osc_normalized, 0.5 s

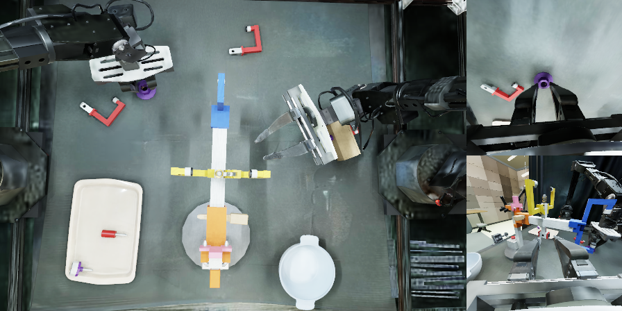R 47 -87 156, -45 89 11, 89 45 4, 27. L 194 164 26, -3 3 -100, 22 -97 -3, 23. Camera -3 -2 699, 7 -5 -100, 0 -100 5

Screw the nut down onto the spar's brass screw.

[0.000, 0.000, 0.000, 0.000, 0.000, 0.000, 0.20, 0.088, -0.160, 0.410, -0.002, -0.001, 0.181, 1.00]
